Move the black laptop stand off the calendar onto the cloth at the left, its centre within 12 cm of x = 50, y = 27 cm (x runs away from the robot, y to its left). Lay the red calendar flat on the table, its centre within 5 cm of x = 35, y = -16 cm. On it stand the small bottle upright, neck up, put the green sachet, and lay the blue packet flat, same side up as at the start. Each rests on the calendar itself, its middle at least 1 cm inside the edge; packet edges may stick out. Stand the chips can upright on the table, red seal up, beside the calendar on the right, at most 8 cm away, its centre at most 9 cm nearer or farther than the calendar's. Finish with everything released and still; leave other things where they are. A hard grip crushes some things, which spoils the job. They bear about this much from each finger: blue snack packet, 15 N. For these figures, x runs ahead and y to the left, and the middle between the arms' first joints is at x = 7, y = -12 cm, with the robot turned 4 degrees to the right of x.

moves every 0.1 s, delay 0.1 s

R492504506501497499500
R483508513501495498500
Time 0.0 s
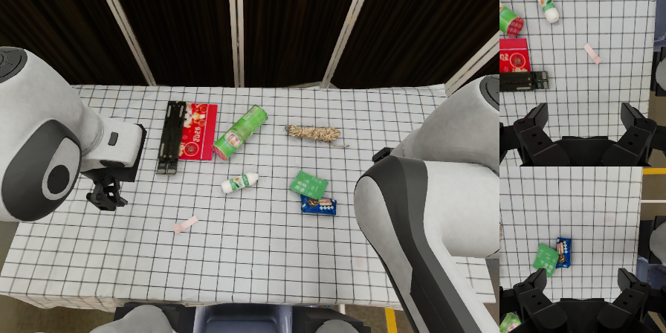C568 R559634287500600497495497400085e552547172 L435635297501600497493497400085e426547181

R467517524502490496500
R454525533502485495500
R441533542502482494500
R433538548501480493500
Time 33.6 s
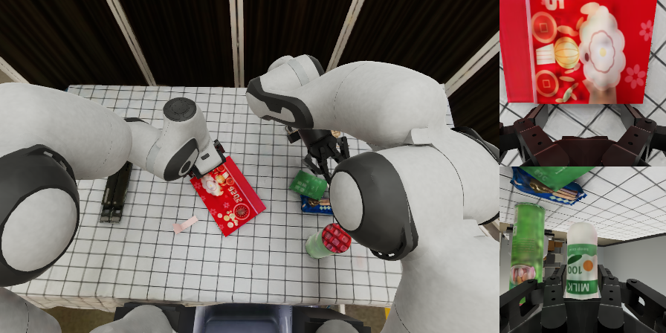C568 R556670311548534419586500551035e548577275 L462707332501600499418500442085e432556265

L512495475
L512495473
L513495472
L512495472
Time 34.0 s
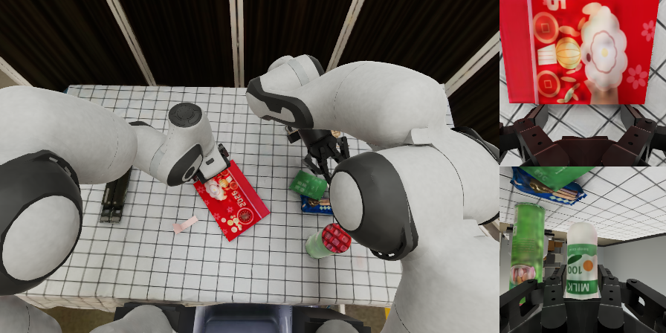C568 R556670311548534419586500551035e548577275 L466707328501600499418500442085e433555264

L512495472
L511495472
L511495472
L510495472
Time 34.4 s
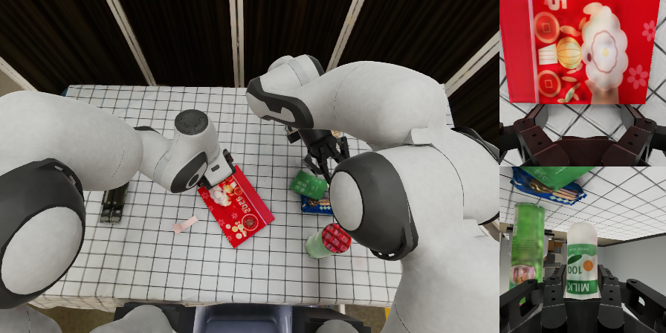C568 R556670311548534419586500551035e548577275 L469707324501600499418500442085e435555263

L510495472
L510495472
L510495473
L510495473
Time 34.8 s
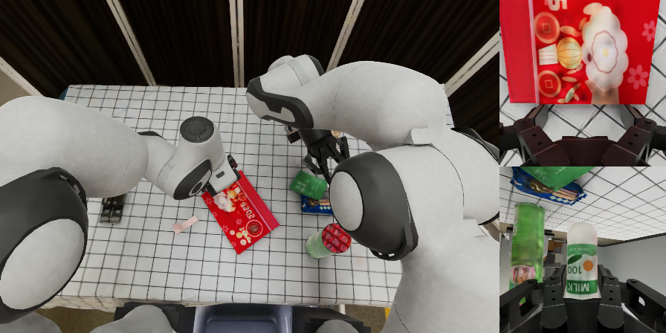C568 R556670311548534419586500551035e548577275 L472707320501600499419500442085e436554261

L510495473
L510495473501498501500
L510495473
L509495473
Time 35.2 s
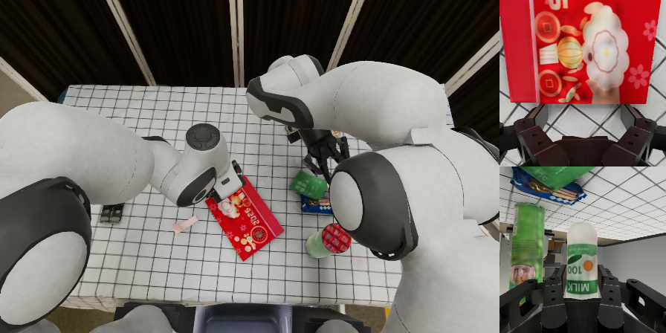C568 R556670311548534419586500551035e548577275 L476707315501600499419500441085e438553259

L509495472
L508495473
L508495473
L505495478
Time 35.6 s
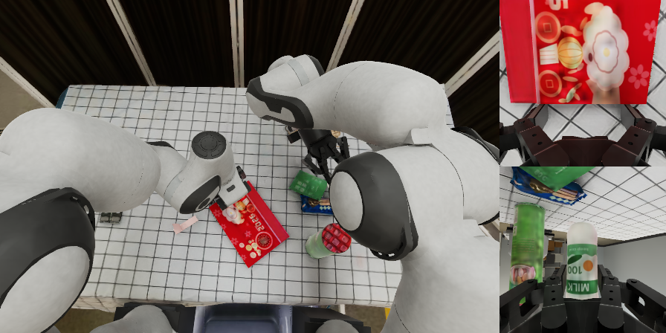C568 R556670311548534419586500551035e548577275 L479707310501600499419500441085e439552258

L502495482
L500495486
L498495488
L498495489
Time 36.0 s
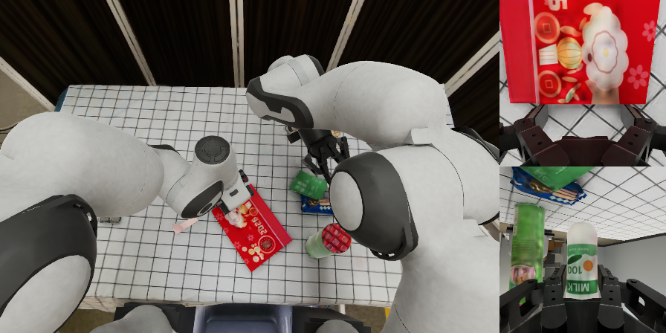C568 R556670311548534419586500551035e548577275 L480707309501600499419500441085e440552257

L498495489
L498495491
L498495494
L499496497
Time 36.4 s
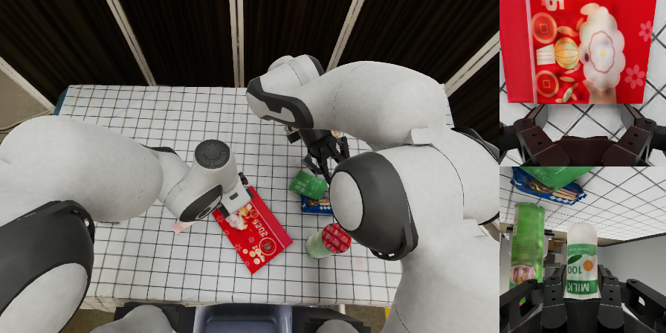C568 R556670311548534419586500551035e548577275 L480706306500600499420500440085e440551256

L499498500
L500499502
L500500503
L500501503
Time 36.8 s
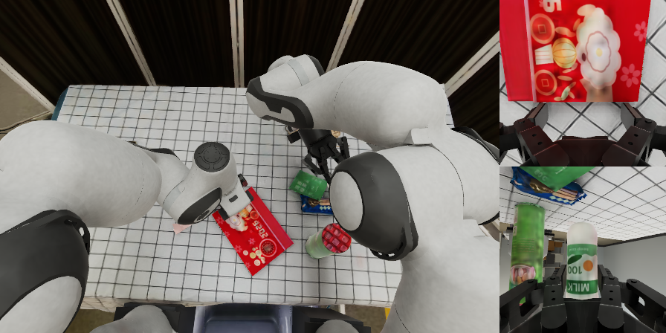C568 R556670311548534419586500551035e548577275 L479705305500600500420500441085e440550254

L500501503
L500501503
L500501503
L500501502
L500501502
L500501502
L500501502
L500501502
L500502502
L500502501
L500502501
L500502500
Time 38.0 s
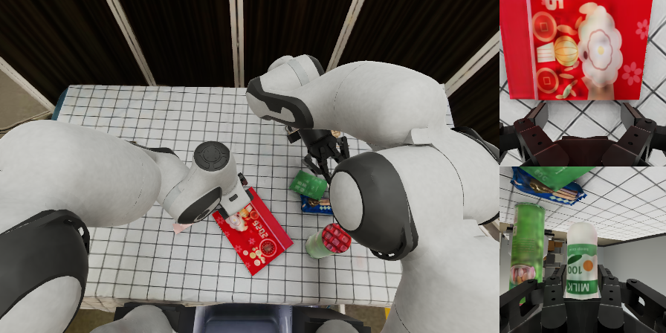C568 R556670311548534419586500551035e548577275 L479705306500600500420500440085e440550254

L500502500
L500493501
L500483501
L495469502500499500500
L490457501
L476453498500497502500
L465454495500495502500
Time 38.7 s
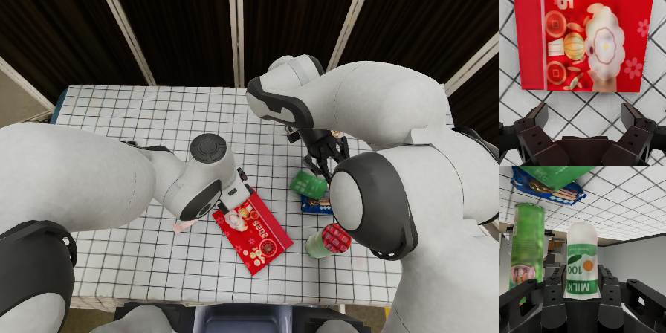C568 R556670311548534419586500551035e548577275 L479698309502600500421502438085e438547249

R490500492 L446462490500492502500
R481501484 L432468485500490502500
R463502468 L418472482500487502500
R447503453 L410472481500485502500
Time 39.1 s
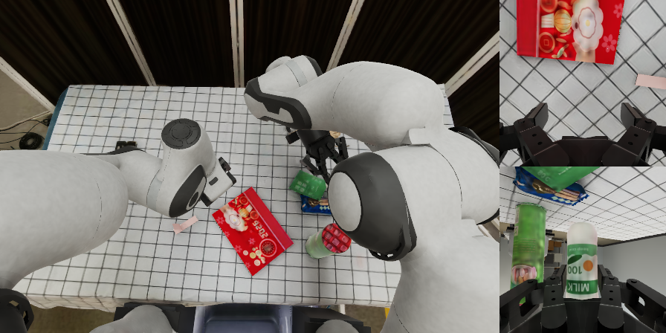C568 R554671310549534419586500552035e547576275 L466690310502600500427501431085e436543238

R434503440 L408471481500484502500
R429500433 L409470482500484501500
R428498430502501498490 L412470482500484501500
R430497429503502498490 L415471482500484500500
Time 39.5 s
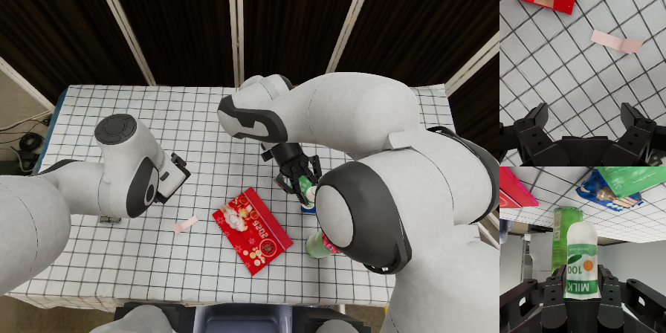C568 R535674296549533419585502553035e542574273 L438684309500600500441500420085e433540226

R433497429503502498490 L417471482500484500500
R435497430503503499490 L418472483500485500500
R443497438503503499490 L418473484500485500500
R451498446502504499490 L418473486499485500500
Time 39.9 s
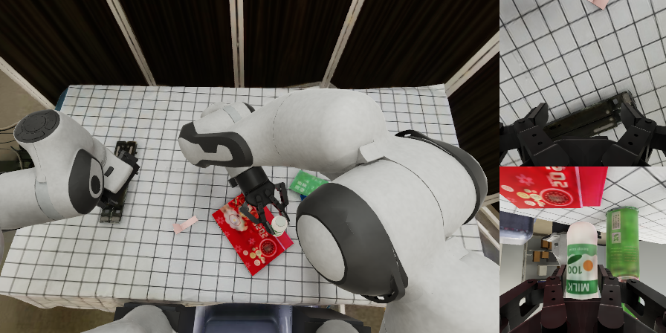C568 R514675278550533420584502554035e535570268 L411677307500600501457501410085e431539219

R462504456502504498490 L424474489499486500500
R469511463502505498490 L429475492499487500500
R480520473502505498490 L445479494499490499500
R486527479501505498490 L458484496498493499500
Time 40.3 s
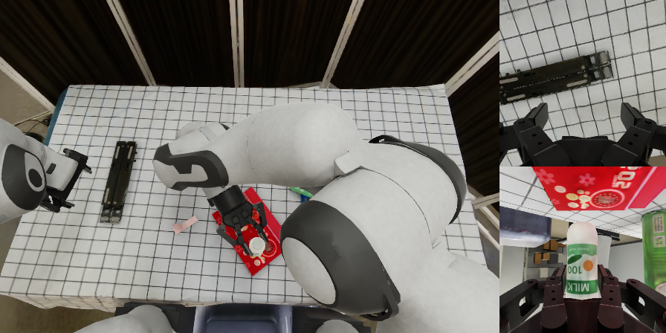C568 R502678267551534421584501555035e530570266 L386670304499600502473501404085e428539216

R492524485500505498490 L478491498498497499500
R494519489500505498490 L492497499
R496512492500504498490
R496507494501504499490 L504500498498502499500
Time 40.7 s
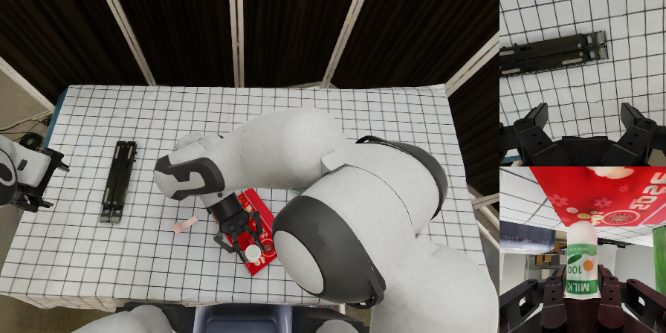C568 R500685263550534420584501554035e528573268 L377667303499600502479502402085e427539217

R496504496501503499490 L504499498
R496502496501503498490 L504498498
R496500496501503498490 L503498499
R496500496501503498490 L503498499
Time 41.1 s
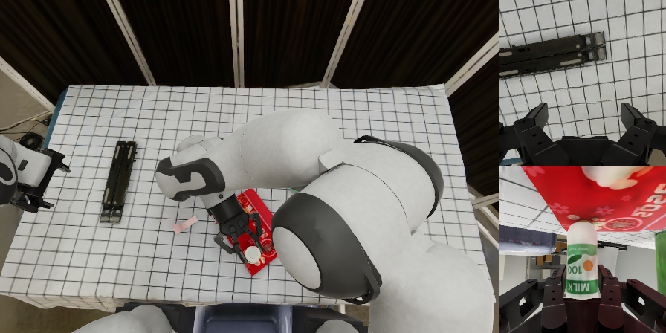C568 R500687263550534420585501553035e528574269 L377667303500600501478500402085e427539217

R496500497501503498490 L503498500
R496500497501503498490 L502499500
R496500497501503498490 L502499500
R496499497501503499490
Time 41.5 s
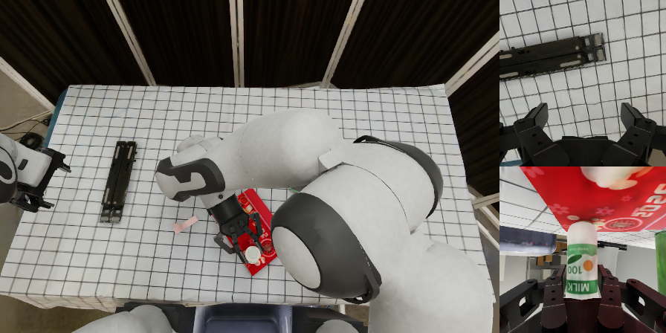C568 R500687263550534420585500553035e528574269 L377667303500600500477500403085e427539217

R497499497
R497499497
R498499497
R500499498
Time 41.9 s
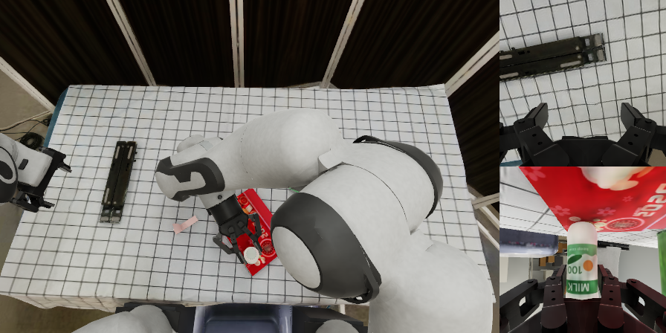C568 R499687263549534420586499551035e528574269 L377667303500600500477500403085e427539217

R500499498
R501499499
R501499499
R501499499
R501499499
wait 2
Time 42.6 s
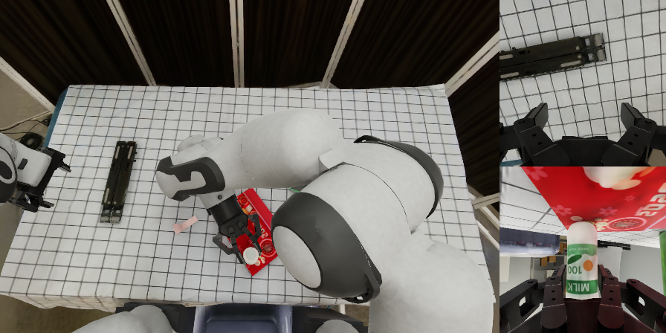C568 R499687262548534419586500551035e528574269 L377666303500600500477500403085e427539217

hold
hold
hold
R501498500500500500536
R501498500500500500536
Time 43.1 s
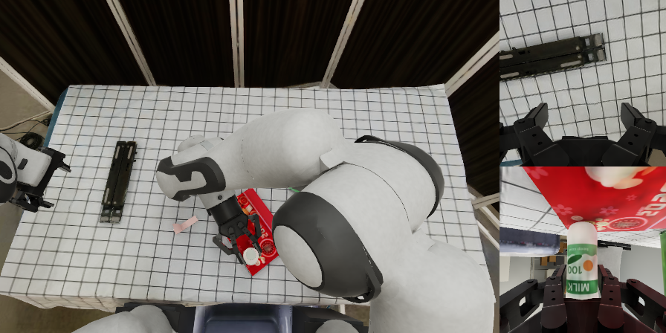C568 R499687262548534419586500551035e529574269 L377666303500600500477500403085e427539217

R501498500500500500536
R501498500500500500529
R496494508500500500520
R491490515500500500512
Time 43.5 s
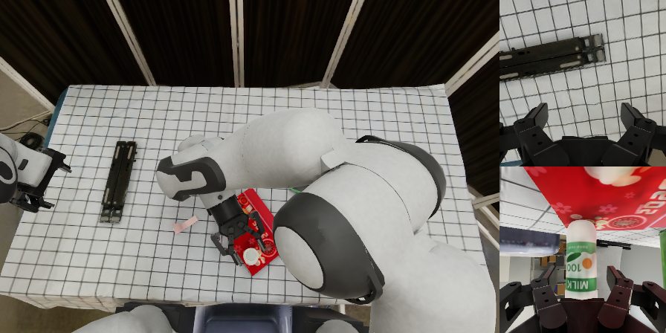C568 R499686262548535419586500551068e529574269 L378667303500600500477500403085e427539217

R486483528500499500510
R482477538500499500507
R489474545501498502507
R498474548503496504500
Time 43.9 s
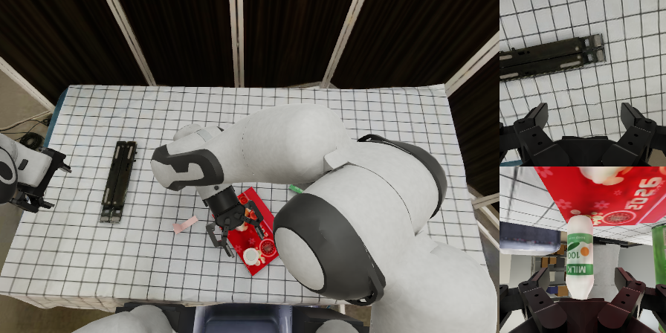C568 R496681269547537420586500550078e529573268 L378667303500600500477500403085e427539217

R517477549506493508507
R534479551510490512507
R548487552515486518500
R553495553521483523500
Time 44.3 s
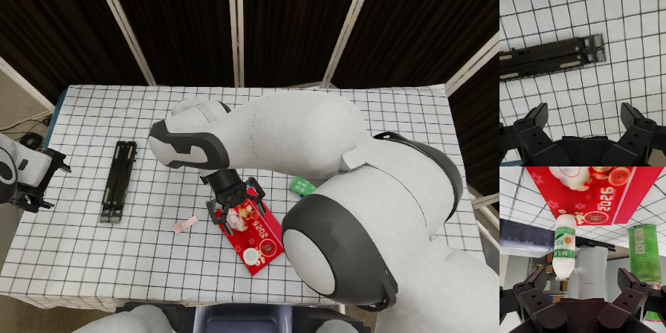C568 R500674285546549426584504555085e533568265 L378667303500600500477500403085e427539217

R558507552527479529500
R560514550531476532500
R562519547534474534500
R563520544535474534500
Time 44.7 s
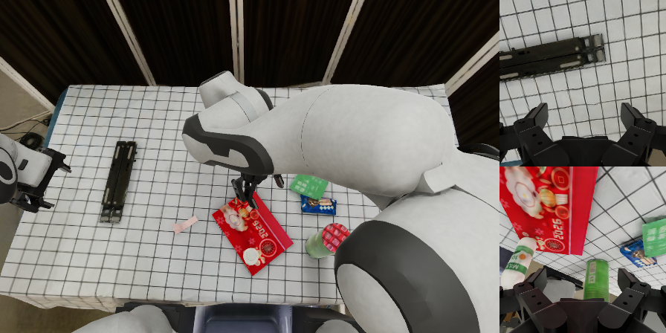C568 R514679304533582453571511570085e543555253 L378667303500600500477500403085e427539217

R557519536532476530500
R551518530528478525500
R539522524523481521500
R529527522520483519500
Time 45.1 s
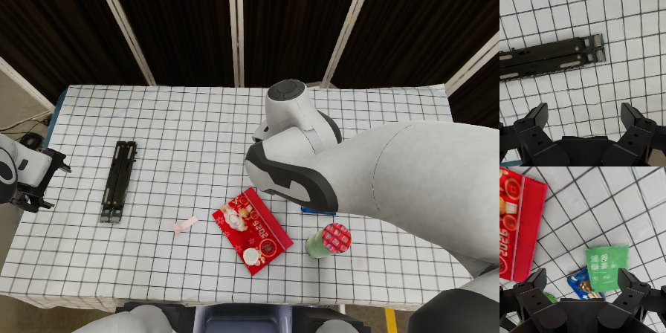C568 R530686316512598487553505585085e551547241 L378667303500600500477500403085e427539217

R517531515513487513500
R509533510508491508500
R500525507504494505500
R495517507501494503500
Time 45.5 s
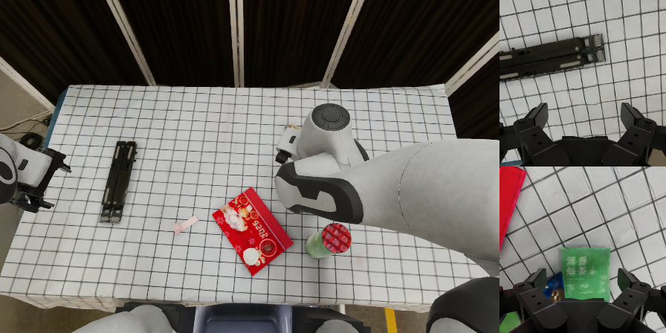C568 R536692318502600499547500588085e554546240 L378667303500600500477500403085e427539217

R495510507501495501500
R497506508500495500500
R498505508500495500500
R498505508500495500500
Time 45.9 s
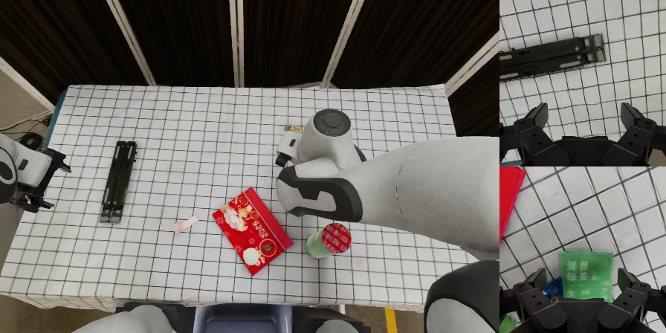C568 R535695318500600500546500589085e555548243 L378667303500600500477500403085e427539217

R498505507500496500500
R498504506
R499503504
R499502503
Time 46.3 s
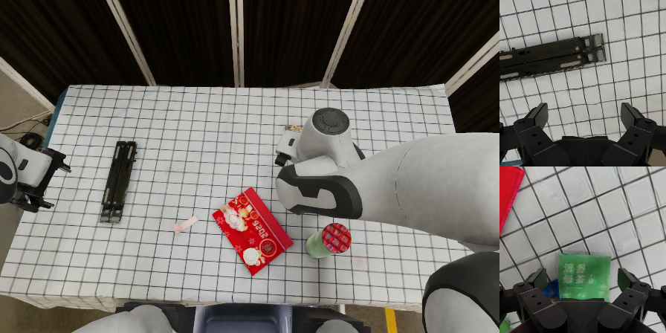C568 R535696320500600500543500591085e555548244 L378667303500600500477500403085e427539217

hold
hold
hold
R500498499
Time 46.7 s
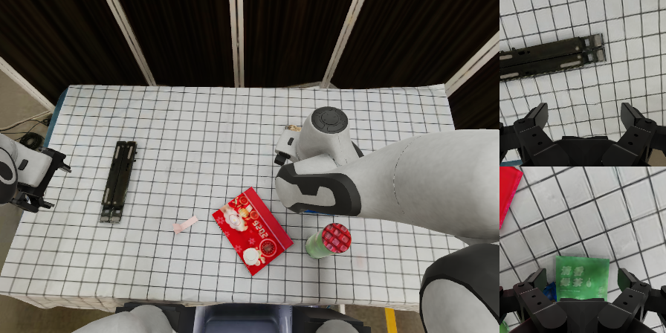C568 R535696320500600500542500591085e555549245 L378667303500600500477500403085e427539217

R501498499
R501498499
R501498499
R501498499
R501498499
R501498499
R501498499
R501499499
R500499498
R500499498
R500500498
R500500498
R500500497
R500506498
R500511499500502500500
R499516500
R498521502
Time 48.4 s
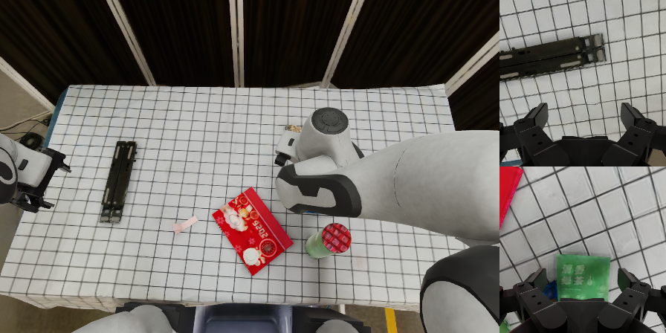C568 R535696319500600500543500590085e555549245 L378667303500600500477500403085e427539217

R497524504
R497525506
R498522508
R499519511
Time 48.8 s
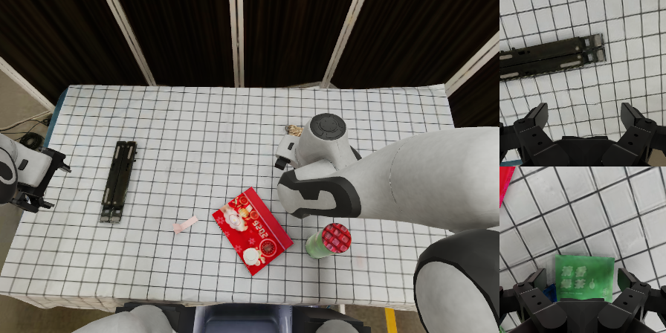C568 R536701319501600500543500590085e556551249 L378667303500600500477500403085e427539217

R499516515501503501500
R500513517501505501500
R500512518501506501500
R500511518500507501500
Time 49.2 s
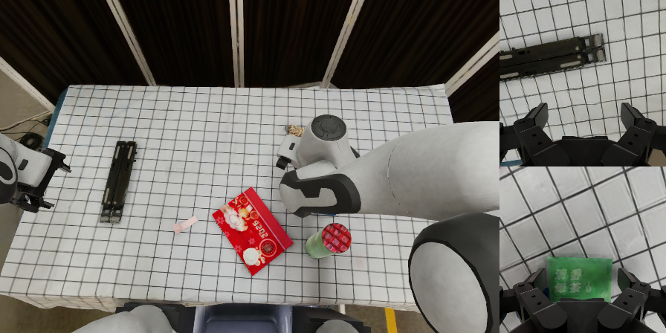C568 R537703321501600500546500589085e556552251 L378667303500600500477500403085e427539217

R500510517500507501500
R500510516500507501500
R498510512500504501500
R497510509
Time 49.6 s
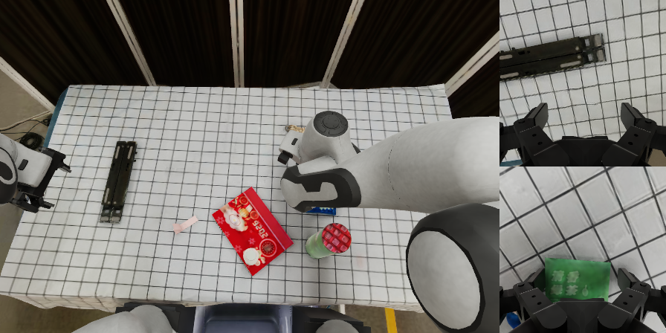C568 R538704324500600500551499586085e557553253 L378667303500600500477500403085e427539217

R496510507
R496509506
R496508506
R496508507
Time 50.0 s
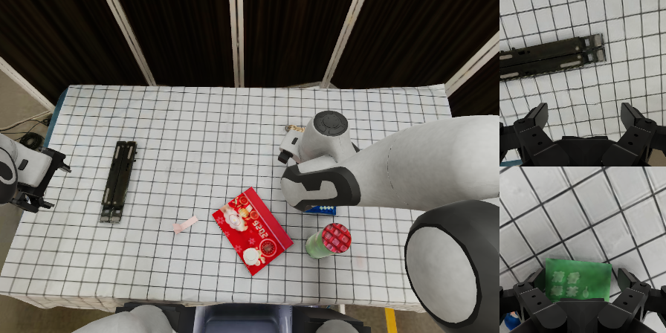C568 R538705324500600500551500586085e557554254 L378667303500600500477500403085e427539217

R496507507
R497507506
R498506505
R499504503
hold
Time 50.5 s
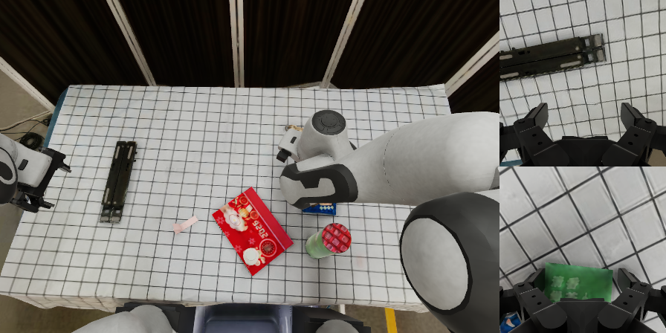C568 R537706325500600500552500585085e557555256 L378667303500600500477500403085e427539217

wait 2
R499498501
R499495501
R500495501
R499495501
R499495501
R499495500
R500496499500500500471
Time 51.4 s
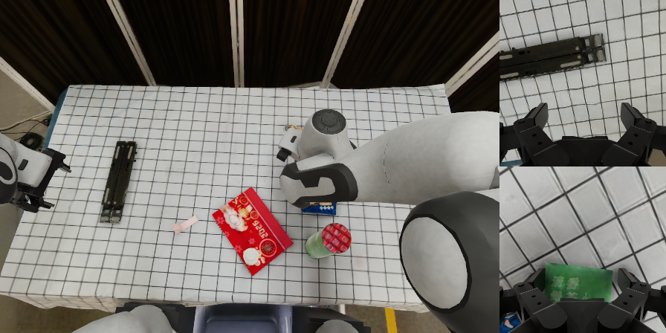C568 R537706326500600500552500585085e557555256 L378667303500600500477500403085e427539217

R500496498500500500471
R500496497500500500474
R499498495499500500481
R499486495499500500460
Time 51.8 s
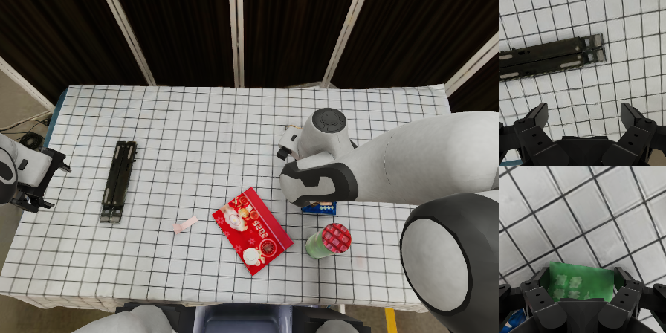C568 R537705326500600501552499585074e557555255 L378667303500600500477500403085e427539217

R499474495499500500460
R497462492499501500460
R497452488
R491456478499503499490
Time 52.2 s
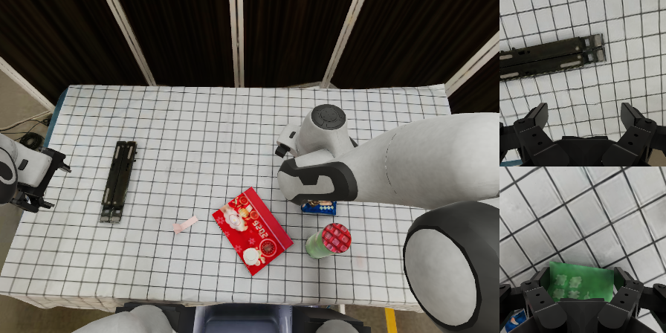C568 R535699327499600501554499584074e556552251 L378667303500600500477500403085e427539217

R485464467498505499490
R472477450498510499490
R462488439498514499490
R452493429498517499490
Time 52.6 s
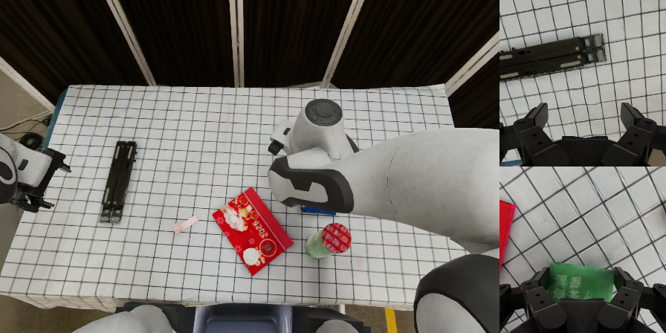C568 R527692320499600501560500580074e552547242 L378667303500600500477500403085e427539217

R445495425499519499490
R450494431500518499490
R458494439501517499490
R471499451502514499490
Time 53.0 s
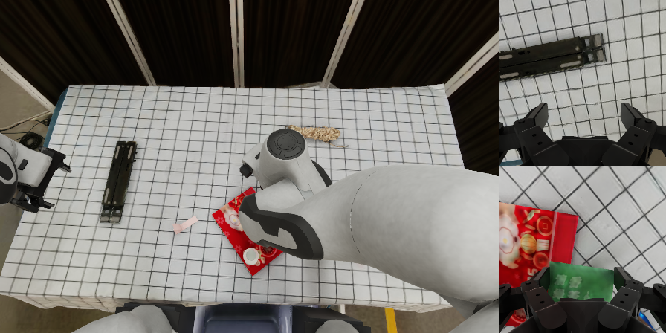C568 R510693302499600499571501570074e547545236 L378667303500600500477500403085e427539217

R480506461502512499490
R490517473501509499490
R497526482501506499490
R501525490500504500490
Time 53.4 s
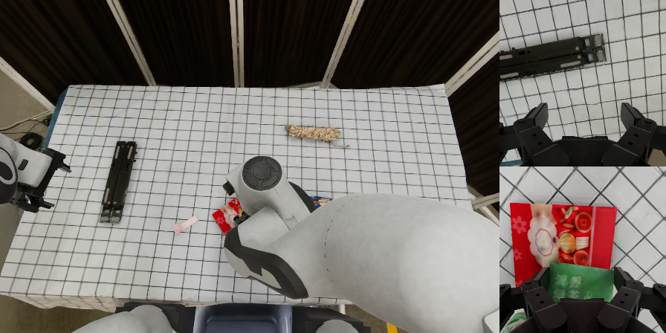C568 R502695291501600501579499562074e544544233 L378667303500600500477500403085e427539217

R503523494
R503518496
R503512498
R501508499
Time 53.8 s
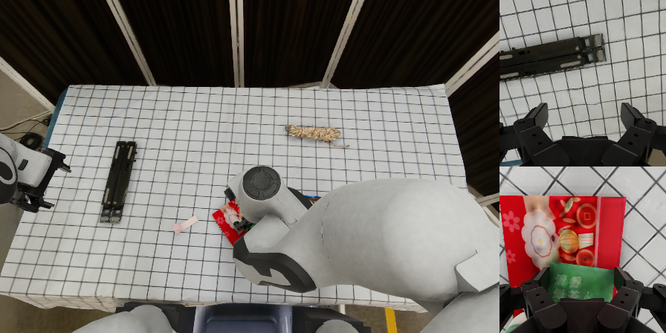C568 R502701290500600500580500560074e544546238 L378667303500600500477500403085e427539217

R501505500
R501503500
hold
hold
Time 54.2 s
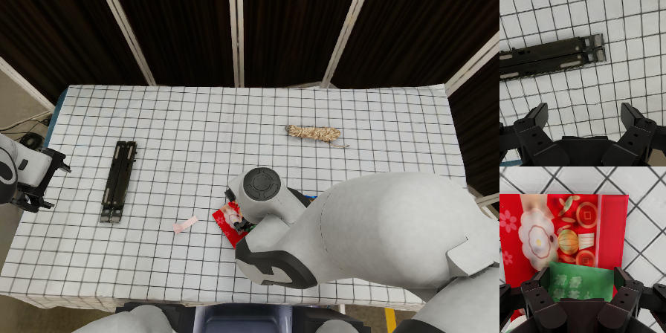C568 R502702290500600499580501560074e544547240 L378667303500600500477500403085e427539217

hold
hold
hold
hold
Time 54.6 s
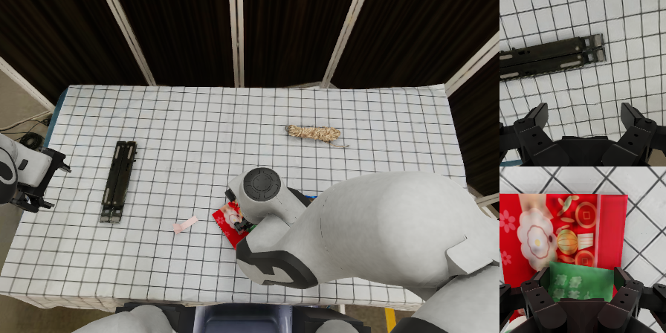C568 R502702290500600500580500560074e544547241 L378667303500600500477500403085e427539217

hold
R500499499500499500514
R500499499500499500510
R500498499500500500510
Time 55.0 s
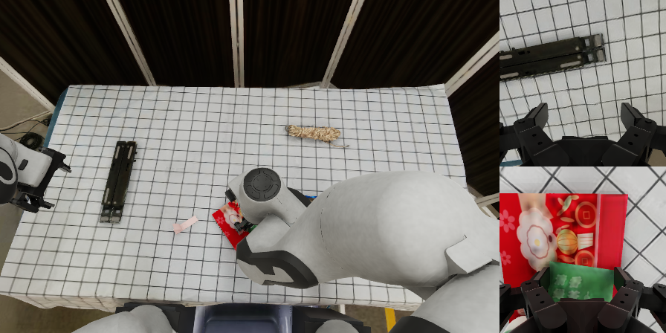C568 R502702290500600500580500560079e543547241 L378667303500600500477500403085e427539217

R500498499500500500505
R500488499
R500478499
R502466501500499500500
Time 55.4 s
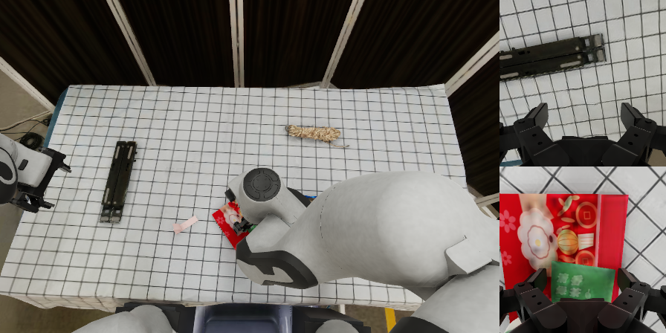C568 R501702290499600500580501559084e543546238 L378667303500600500477500403085e427539217

R508456501500497498500
R520459506501492497500
R530465509501488497500
R545478516500480498500
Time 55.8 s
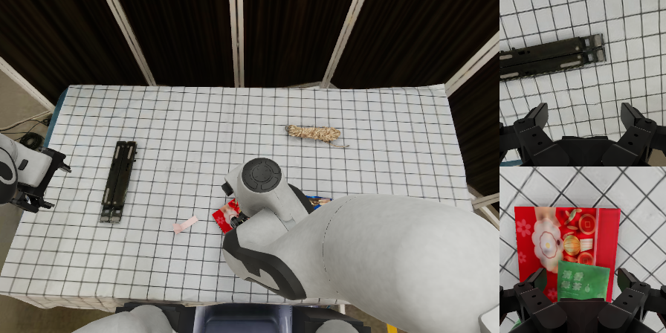C568 R501693292499600501578501562084e544544231 L378667303500600500477500403085e427539217

R557488522499475498500
R569496523498469499491
R577499522498465499491
R574500512497465499494
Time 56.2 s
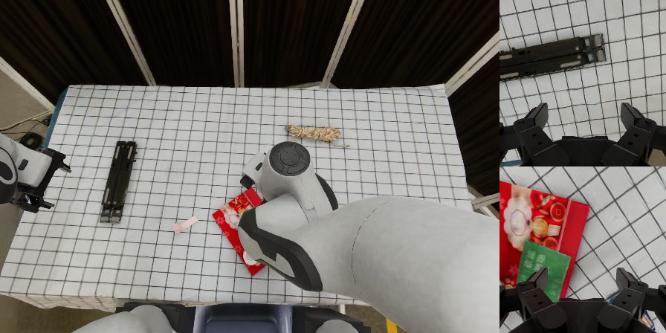C568 R520689302500600502556498583075e547542227 L378667303500600500477500403085e427539217

R568500503497467500500
R554501494498472500491
R544500490498476500491
R536502489499480500494
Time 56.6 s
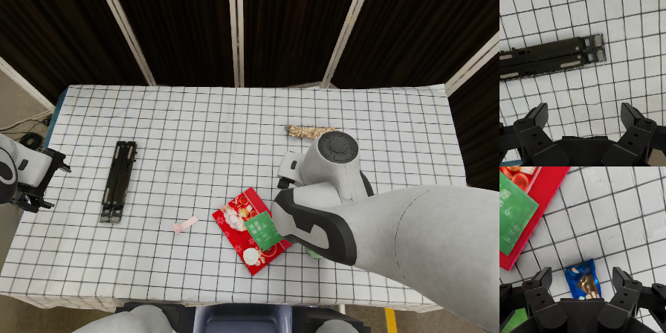C568 R538690304500600501529499596066e551542228 L378667303500600500477500403085e427539217

R534503489500482500500
R528509491500486501500
R523514492500489501500
R514512494500492501500
